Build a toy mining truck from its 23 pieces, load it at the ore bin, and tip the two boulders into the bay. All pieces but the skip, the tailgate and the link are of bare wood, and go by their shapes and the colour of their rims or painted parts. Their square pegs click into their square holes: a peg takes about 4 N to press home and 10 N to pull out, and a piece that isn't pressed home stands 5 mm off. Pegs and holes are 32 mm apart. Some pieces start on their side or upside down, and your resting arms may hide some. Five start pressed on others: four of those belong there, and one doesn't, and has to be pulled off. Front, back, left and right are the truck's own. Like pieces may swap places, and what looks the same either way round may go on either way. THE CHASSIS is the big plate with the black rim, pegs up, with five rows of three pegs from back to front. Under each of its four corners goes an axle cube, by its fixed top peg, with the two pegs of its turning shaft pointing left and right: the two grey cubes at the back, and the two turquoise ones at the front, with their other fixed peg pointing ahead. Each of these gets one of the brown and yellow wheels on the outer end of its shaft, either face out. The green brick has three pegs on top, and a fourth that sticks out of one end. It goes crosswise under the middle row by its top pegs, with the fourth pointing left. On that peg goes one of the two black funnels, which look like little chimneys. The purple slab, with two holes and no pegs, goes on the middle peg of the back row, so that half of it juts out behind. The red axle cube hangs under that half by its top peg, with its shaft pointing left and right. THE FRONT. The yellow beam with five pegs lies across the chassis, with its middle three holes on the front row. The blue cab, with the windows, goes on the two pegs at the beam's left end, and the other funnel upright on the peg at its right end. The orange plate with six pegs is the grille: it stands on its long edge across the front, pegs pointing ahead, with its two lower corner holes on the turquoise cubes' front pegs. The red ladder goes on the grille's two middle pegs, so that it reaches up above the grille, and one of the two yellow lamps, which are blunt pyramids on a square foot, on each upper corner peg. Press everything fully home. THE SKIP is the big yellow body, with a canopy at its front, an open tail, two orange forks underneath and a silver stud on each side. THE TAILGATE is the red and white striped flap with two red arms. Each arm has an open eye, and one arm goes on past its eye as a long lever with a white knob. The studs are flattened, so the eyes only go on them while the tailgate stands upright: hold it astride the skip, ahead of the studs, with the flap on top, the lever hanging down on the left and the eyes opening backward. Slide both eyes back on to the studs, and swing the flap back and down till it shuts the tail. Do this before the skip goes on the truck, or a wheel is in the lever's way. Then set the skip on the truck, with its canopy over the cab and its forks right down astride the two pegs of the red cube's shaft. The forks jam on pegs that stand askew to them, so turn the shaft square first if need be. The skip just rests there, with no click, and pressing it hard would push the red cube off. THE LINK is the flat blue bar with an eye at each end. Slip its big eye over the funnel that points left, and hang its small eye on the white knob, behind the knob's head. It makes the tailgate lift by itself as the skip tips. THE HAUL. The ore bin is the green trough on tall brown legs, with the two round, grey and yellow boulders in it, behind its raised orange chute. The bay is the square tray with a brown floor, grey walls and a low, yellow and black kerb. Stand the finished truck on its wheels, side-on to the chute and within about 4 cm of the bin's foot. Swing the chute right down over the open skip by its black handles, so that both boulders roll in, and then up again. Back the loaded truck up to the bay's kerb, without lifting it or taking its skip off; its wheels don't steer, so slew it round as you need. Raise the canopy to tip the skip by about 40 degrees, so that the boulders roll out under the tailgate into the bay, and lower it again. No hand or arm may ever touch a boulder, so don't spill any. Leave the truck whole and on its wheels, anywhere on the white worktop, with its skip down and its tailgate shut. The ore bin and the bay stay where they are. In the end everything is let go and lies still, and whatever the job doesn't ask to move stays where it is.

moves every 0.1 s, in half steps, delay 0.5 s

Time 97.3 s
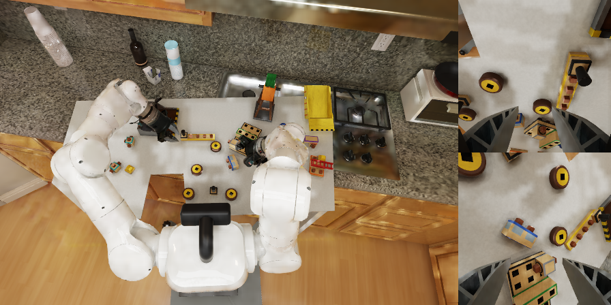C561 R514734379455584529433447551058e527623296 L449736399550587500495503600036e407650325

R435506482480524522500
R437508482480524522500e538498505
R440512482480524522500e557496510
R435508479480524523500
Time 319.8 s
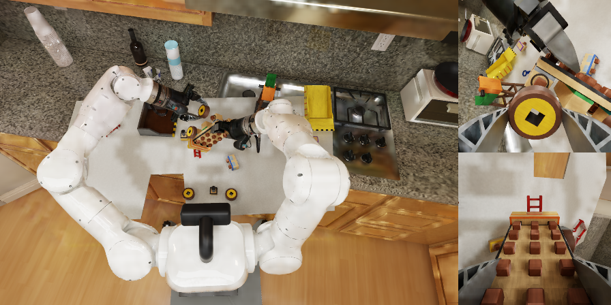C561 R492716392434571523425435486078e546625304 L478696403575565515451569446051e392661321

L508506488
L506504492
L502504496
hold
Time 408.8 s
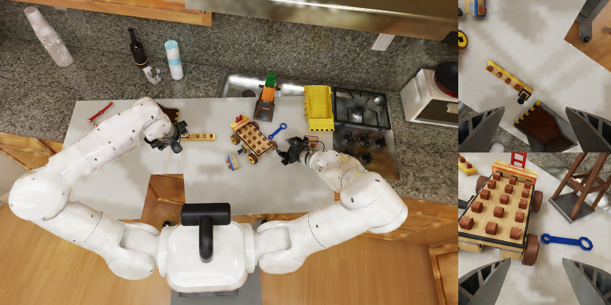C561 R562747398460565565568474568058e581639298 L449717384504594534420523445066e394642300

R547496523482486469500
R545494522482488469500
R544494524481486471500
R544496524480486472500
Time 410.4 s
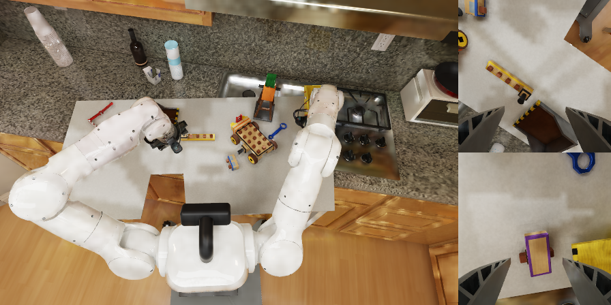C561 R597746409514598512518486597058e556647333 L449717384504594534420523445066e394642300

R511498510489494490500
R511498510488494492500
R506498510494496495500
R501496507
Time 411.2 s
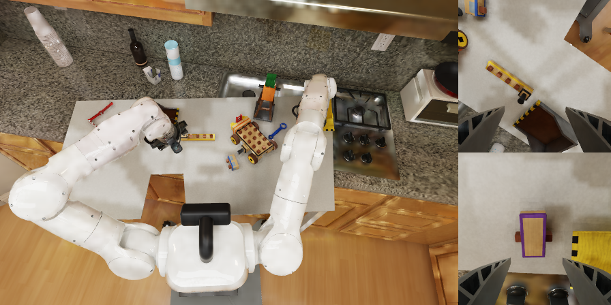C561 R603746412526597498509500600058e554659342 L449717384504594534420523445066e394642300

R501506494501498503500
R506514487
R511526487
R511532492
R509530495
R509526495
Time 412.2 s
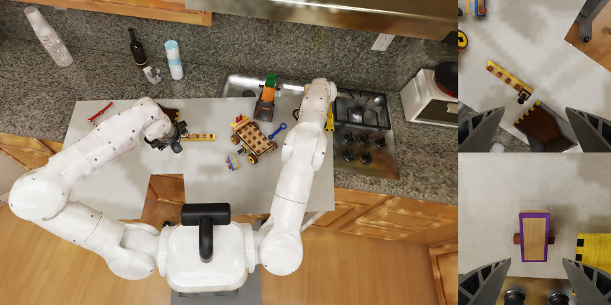C561 R604750411525597499507499600058e555660342 L449717384504594534420523445066e394642300

R505512498
R506514496
R506512496
R504508497
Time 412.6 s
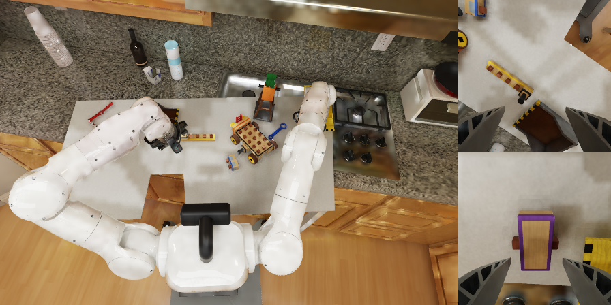C561 R605754411525597499507500600058e555661343 L449717384504594534420523445066e394642300

R503504499
R503502499500500500460
R503502499500500500460
R503500499500500500460
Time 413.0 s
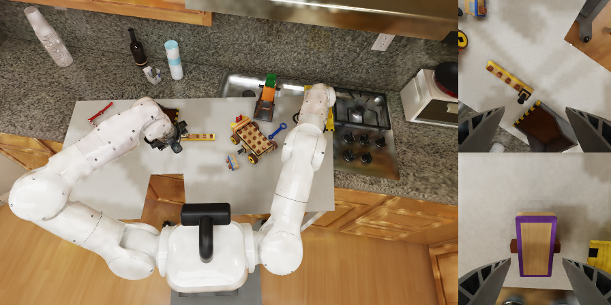C561 R605756411525597499507500600058e555662343 L449717384504594534420523445066e394642300

R503500499500500500470
R503500499500500500470
R503500499500500500470
hold
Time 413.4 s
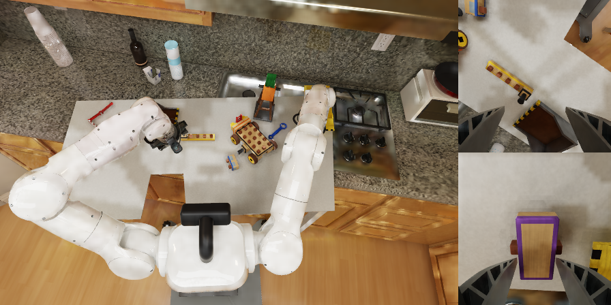C561 R606757411525597498507500600044e556663344 L449717384504594534420523445066e394642300

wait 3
R493464496500504500490
R486428493500508500490
R460438491504516502490
R439472483504524502490
R439494474498522504490
R438492476498520504490
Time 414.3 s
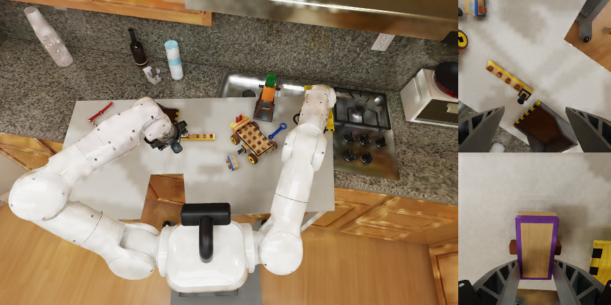C561 R606757410525597498508500600031e555662343 L449717384504594534420523445066e394642300

R432488475501524503490
R432488475501522503490
R433490474501522503490
R429492472499524502490
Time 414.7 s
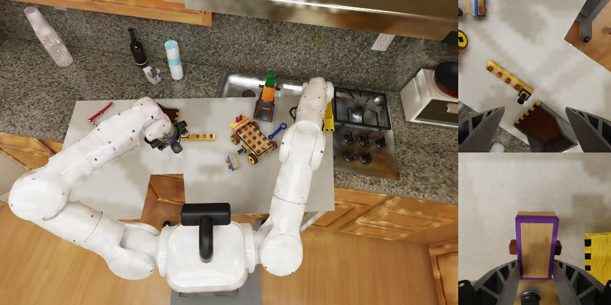C561 R598747407524597496520499598031e551655340 L449717384504594534420523445066e394642300

R430490474499522502490
R433490474499522502490
R431488473499524502490
R432490475499522502490
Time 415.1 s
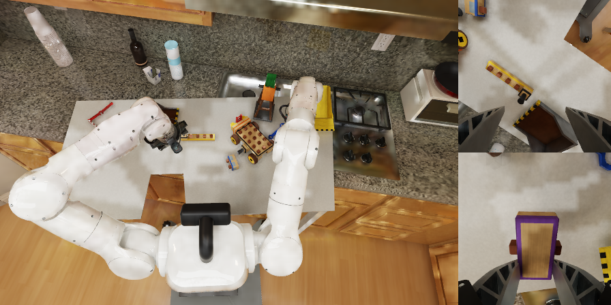C561 R586745402522597492536499593031e545650338 L449717384504594534420523445066e394642300

R433490474499522502490
R435490474500522500490
R440490477500520500490
R459494484499514502490
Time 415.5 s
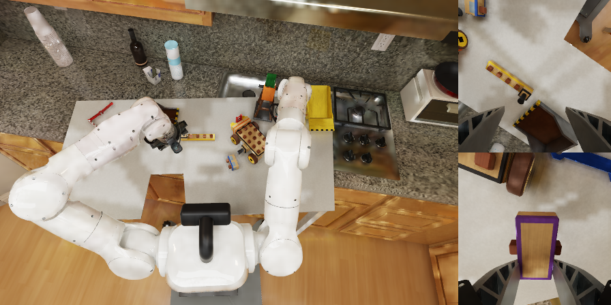C561 R573744397520597489552499586031e539646335 L449717384504594534420523445066e394642300

R468494489499510502490
R468494489500512500490
R468494489500510500490
R476496490500508500490
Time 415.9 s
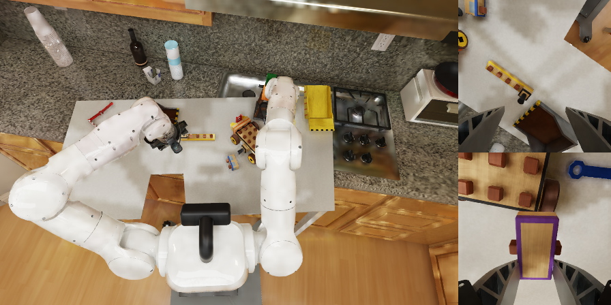C561 R561742392518597485565499576031e532643333 L449717384504594534420523445066e394642300

R479498492499506502490
R480498495499506502490
R480496495500506500490
R480496495500506500490
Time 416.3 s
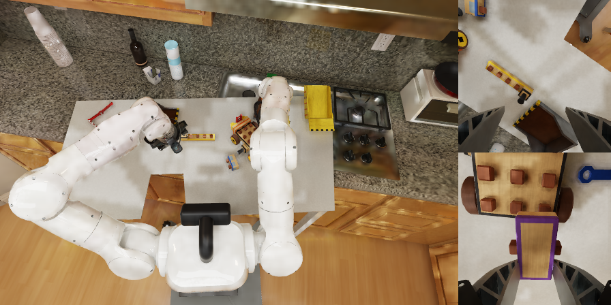C561 R555741390517597484571499570031e529642331 L449717384504594534420523445066e394642300

R481496493500506500490
R487498496
R492498498
R496500500
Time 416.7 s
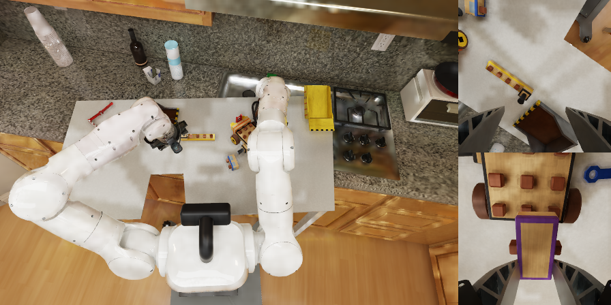C561 R551740389516597483575500566031e528642331 L449717384504594534420523445066e394642300

R494500499
R494498499
R494498499
hold
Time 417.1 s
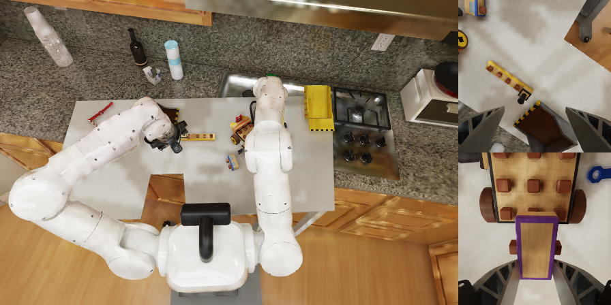C561 R549740388516597482577499564031e526641330 L449717384504594534420523445066e394642300

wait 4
R501506498
R500512496499498502490
R501510498
R500506500
hold
hold
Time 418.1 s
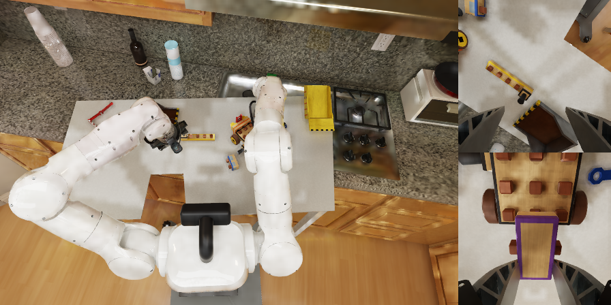C561 R549740388516597482577499564031e526641330 L449717384504594534420523445066e394642300

hold
hold
hold
hold
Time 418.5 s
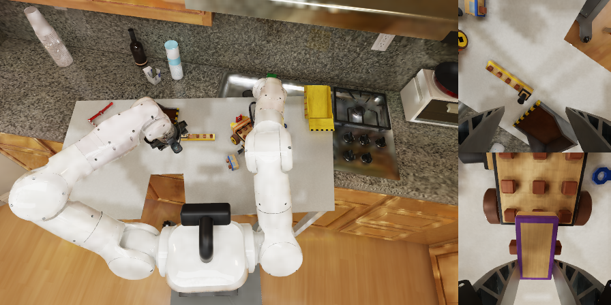C561 R548741387515597482576500564031e526641330 L449717384504594534420523445066e394642300

hold
R502500501
R504502502
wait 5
R503502499
hold
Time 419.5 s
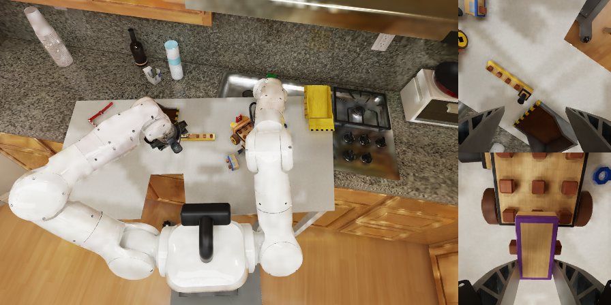C561 R549742387515597482576501565031e527642330 L449717384504594534420523445066e394642300

R501502498
R499504497
R499504497
hold
R500502500
hold
R498502499e487504503
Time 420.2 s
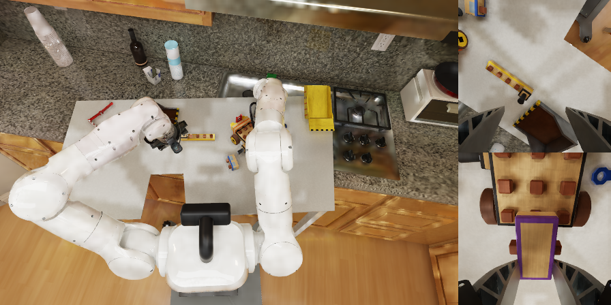C561 R549742388515597482576500565031e527642330 L449717384504594534420523445066e394642300

Re488504501
R500502496
R502502496
hold
R499504502
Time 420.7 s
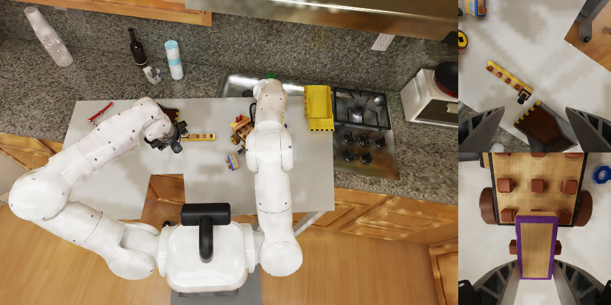C561 R549742387515597482576500565031e526642330 L449717384504594534420523445066e394642300

R499510502
R500514500
R498516499
R497516501
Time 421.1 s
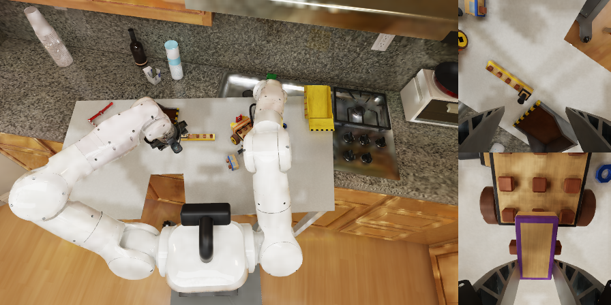C561 R549743387515597482576501565031e525642330 L449717384504594534420523445066e394642300

R497516501
R500516500
R500516500
R497516501
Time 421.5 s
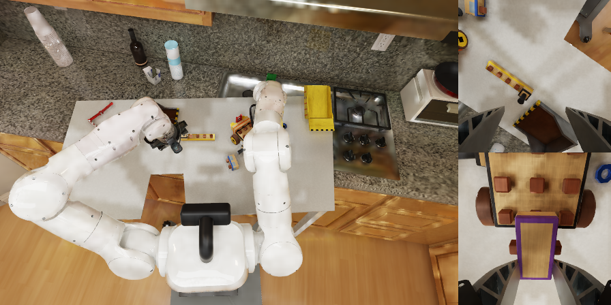C561 R549744387515597482576500564031e525642331 L449717384504594534420523445066e394642300

R497516501
R497512501
R500510500
R500504500
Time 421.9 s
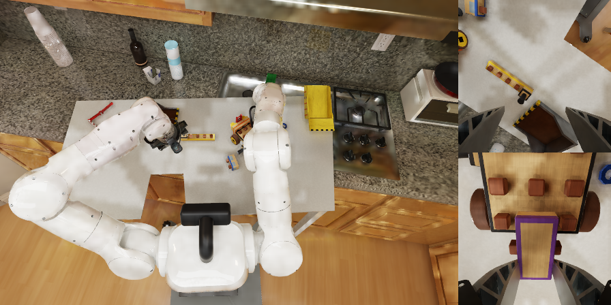C561 R549747387515597482576500564031e526643332 L449717384504594534420523445066e394642300

hold
hold
hold
hold
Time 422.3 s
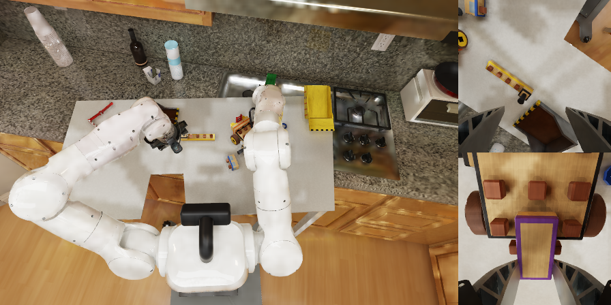C561 R549750388515597482576500565031e526644333 L449717384504594534420523445066e394642300

R498502499500502500521
R498502499500502500521
R500502500500500500518
hold
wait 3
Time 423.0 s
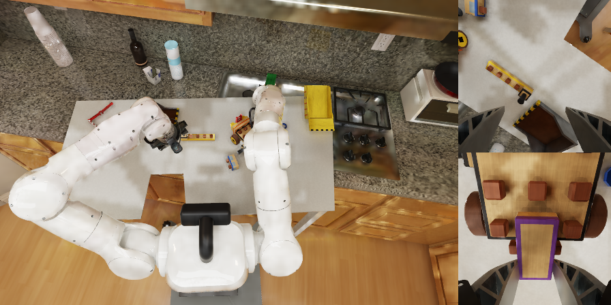C561 R549750388515597482577500564040e526644333 L449717384504594534420523445066e394642300

R494458508
R488418514
R484434528511502505500
R484476528517502511500
R484496514515502514500
R488496505509500509500
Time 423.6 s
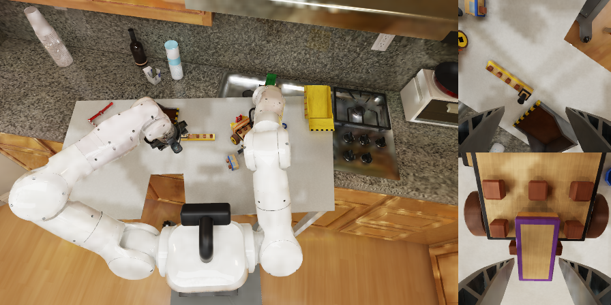C561 R549749387515597481577501564050e526644333 L449717384504594534420523445066e394642300

R490498506508500506460
R487504509511500510460
R486502511513500511463
R487502509511502510483e504488487
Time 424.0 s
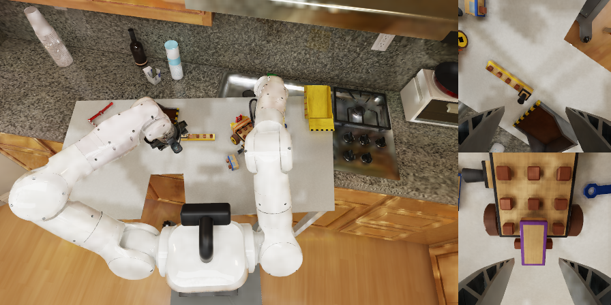C561 R546740392510599488577500563050e526641329 L449717384504594534420523445066e394642300

R488502507509500509500
hold
hold
hold
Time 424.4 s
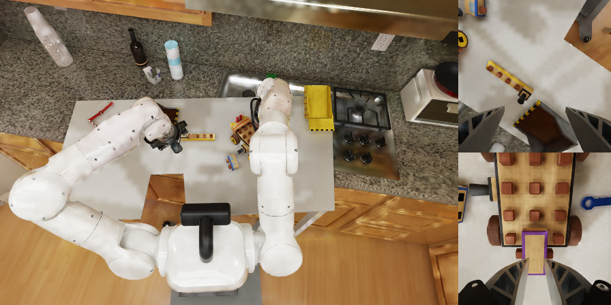C561 R544740394504600495577499563011e529638327 L449717384504594534420523445066e394642300

hold
hold
hold
hold
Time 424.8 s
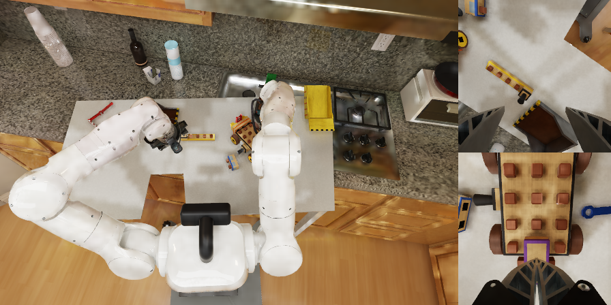C561 R543741395500600500578500563000e529637325 L449717384504594534420523445066e394642300

hold
R499508502
R498516504
R500520500
R499522497
R499520497
R496520498
R499516497
R500514496
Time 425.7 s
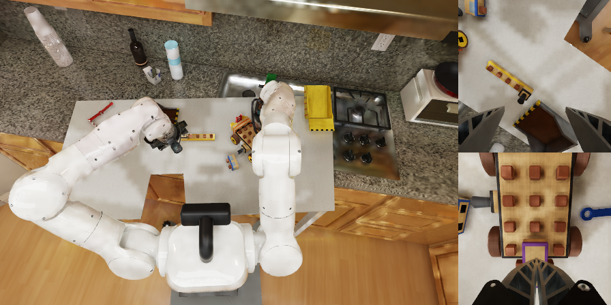C561 R543742395500600501578499563000e530637325 L449717384504594534420523445066e394642300

R500510496498500499500
R497510496
R497512496
R498512495496500500500
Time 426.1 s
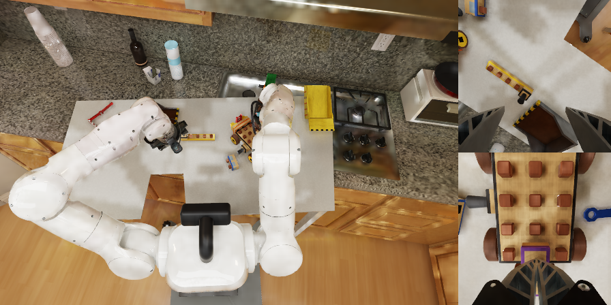C561 R543745395500600501578500563000e530638326 L449717384504594534420523445066e394642300

R498510495
R498508495
R499502497
R500498500500500500500
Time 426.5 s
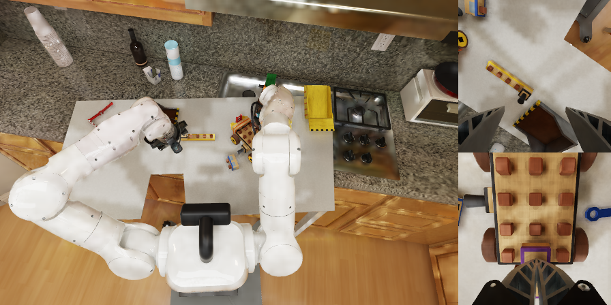C561 R543746395500600501578499563000e530638327 L449717384504594534420523445066e394642300

R499496502
R501496503
R501472503
R502450501
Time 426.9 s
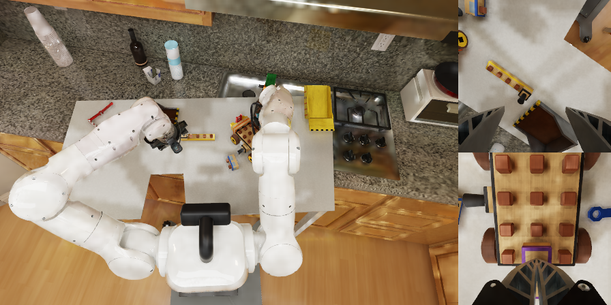C561 R542747395500600500578500563000e530639327 L449717384504594534420523445066e394642300

R502462505
R503486504
hold
hold
hold
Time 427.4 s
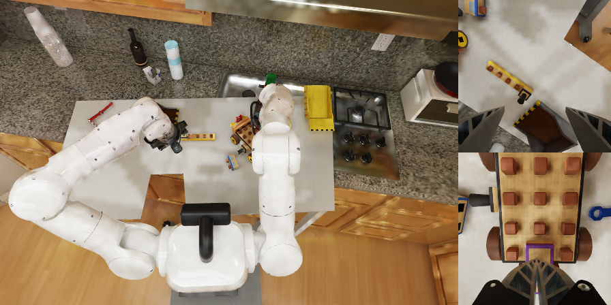C561 R542746394499600499578501563000e530638327 L449717384504594534420523445066e394642300

R490482475501494498500
R480462450502486501500
R467472446503472504500
R465496449500464504500
R463508457497460505538
R467506468500460504538
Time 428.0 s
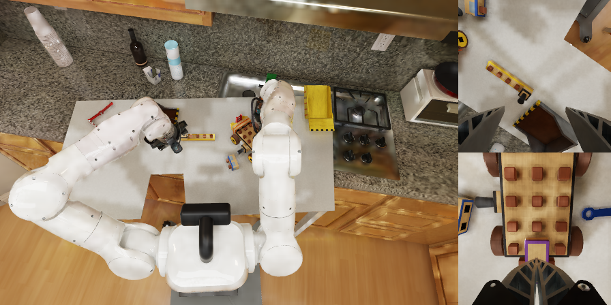C561 R542740394500600500577500563000e529636324 L449717384504594534420523445066e394642300

R465506476502460505528
R467506481502462505508
R469506487502462505500
R468506489502460505500
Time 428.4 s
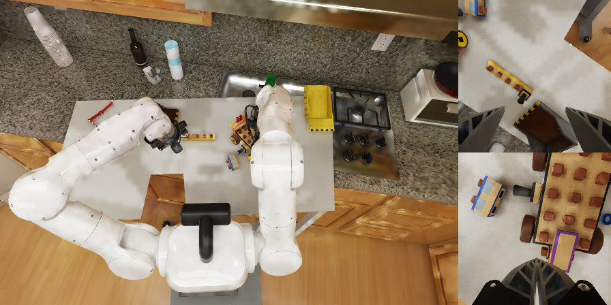C561 R536736385497600501563501578005e528630315 L449717384504594534420523445066e394642300

R469506491502460505500
R468506493504460506500
R469504496504462506500
R470504497504462506500
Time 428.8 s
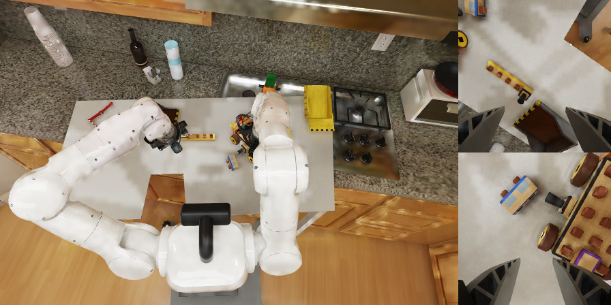C561 R530737381494600501538502592037e529628311 L449717384504594534420523445066e394642300

R470506498504460504500
R470506498504460504500
R470506498504460504500
R471508499504462506500
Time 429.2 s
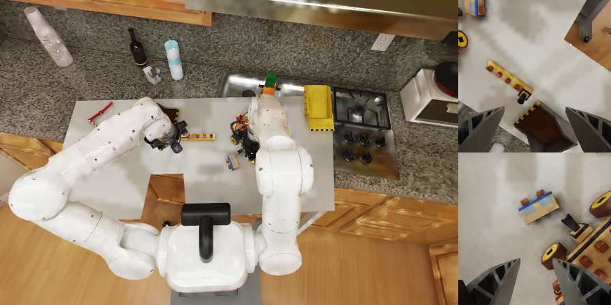C561 R524738379490599500510501599037e530628310 L449717384504594534420523445066e394642300

R471510499505462507500
R470508501506462505500
R470508501506462505500
R470508503506460505500
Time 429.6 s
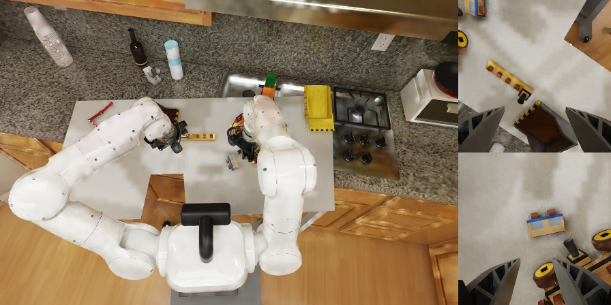C561 R518739379487599500481497598037e532627310 L449717384504594534420523445066e394642300

R471506504506460505500
R468506506505462507500
R470506507508462506500
R471506508508462506500
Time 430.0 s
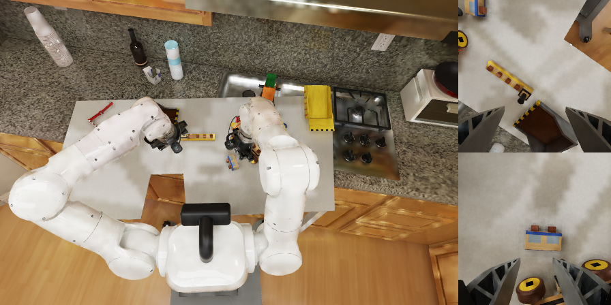C561 R512740380483599500455492589037e533628311 L449717384504594534420523445066e394642300

R471506506508462506500
R470508507508462506500
R470506507508462506500
R470506507508462506500e536512522
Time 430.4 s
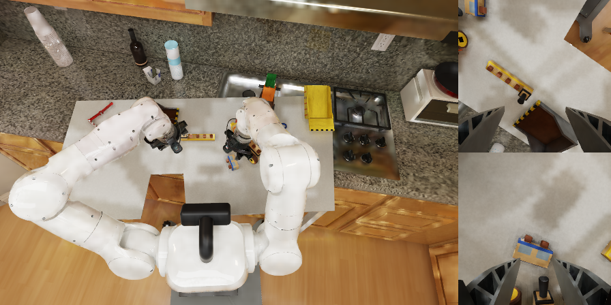C561 R508741381480598500435487575037e534629313 L449717384504594534420523445066e394642300

R470504507510462507500e545514522
R468504506510462507500
R468506506510462507500
R470506507510462507500
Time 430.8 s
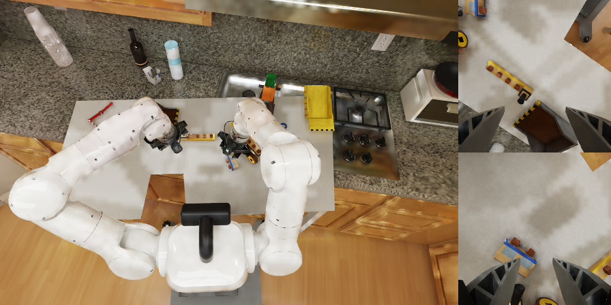C561 R502742382476597500416479550037e535630316 L449717384504594534420523445066e394642300

R471506508510462507500e546526529
R470504507510462507500e548530530
R469504509512464508500
R469504509513464506500
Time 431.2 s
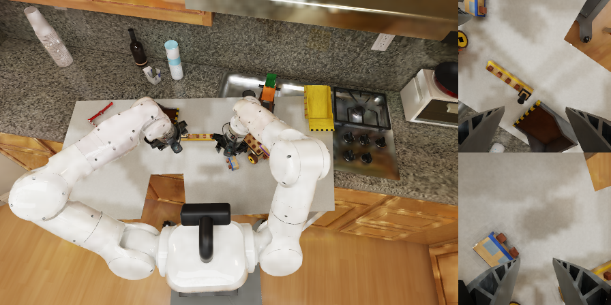C561 R496743384472596500406473523037e542633320 L449717384504594534420523445066e394642300

R471506508513464506500
R469504509512462508500
R471504510512462508500
R471504513513464506500
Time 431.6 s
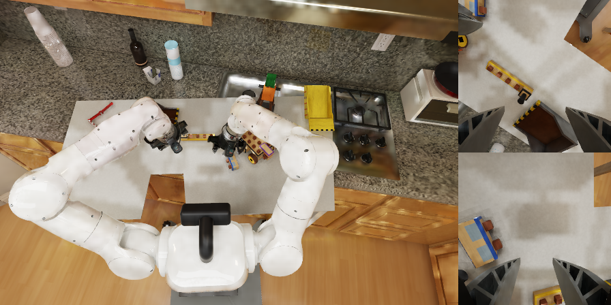C561 R491745386469595500405469494037e550637325 L449717384504594534420523445066e394642300

R471506513513464506500
R471504513513464506500
R475504514513466506500e502526519
R474504516514466507500e490516515
